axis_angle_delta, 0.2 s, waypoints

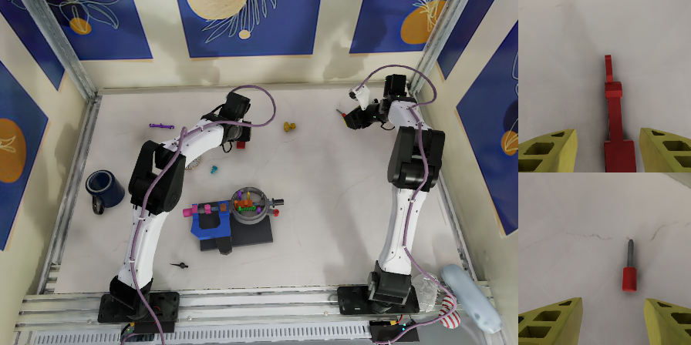R 582 -323 50, 52 45 -72, 64 -77 -2, 40. L 531 54 54, 59 -10 -80, -14 -99 2, 41. Camera -175 -7 977, 51 0 -86, -3 -100 -1

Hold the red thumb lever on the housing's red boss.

right gripper: 4.0
left position: 0.8 0.1 -0.4; rotation: 0.41 0.08 0.91 3.9; gripper: 4.2
